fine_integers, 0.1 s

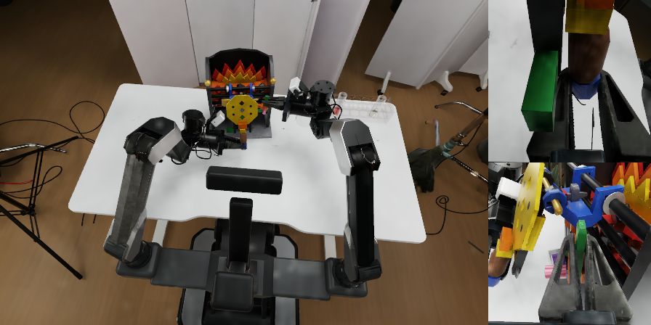R 475 -43 210, 17 98 -5, 98 -17 0, 8. L 364 32 110, 4 -99 -15, -86 -11 50, 22. Camera -163 -15 902, 50 3 -87, 8 -100 1
47525,-4298,21048,-13777,-11598,-13107,790,36437,3214,10967,15732,-8589,7892,2163

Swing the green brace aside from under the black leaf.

47519,-4288,21043,-13767,-11600,-13114,736,34298,2817,12986,15812,-7446,6506,0
